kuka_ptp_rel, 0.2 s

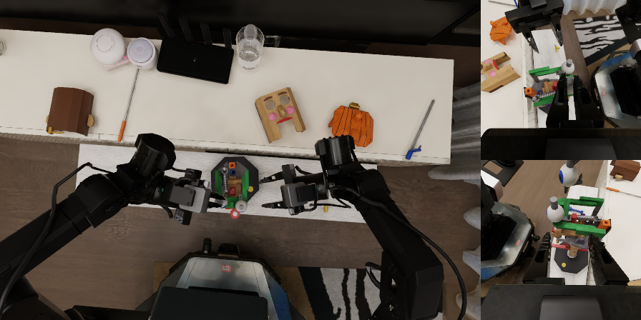R joints 17 106 -92 44 57 -84, 347 -90 203, -24 91 -35, 97 25 -1, 45. L joints -37 101 -94 34 -36 58, 324 7 247, -15 -84 -52, -99 15 5, 10. Camera 384 -34 870, 5 1 -100, 8 -100 -1

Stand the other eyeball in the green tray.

R: GRIP(45.8)
L: PTP_REL {A1 -0.10, A2 0.25, A3 0.02, A4 0.83, A5 -0.85, A6 2.46}
L: GRIP(0.0)
